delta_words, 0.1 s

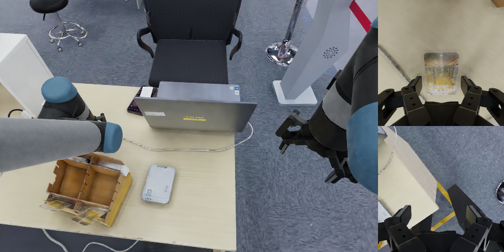R 222 399 198, 1 100 -1, 74 -1 -68, 85. L -369 697 475, -9 98 19, -91 0 -42, 62. Camera 719, -1 81 59, 100 1 0

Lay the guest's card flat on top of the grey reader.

R right 0 L down 4
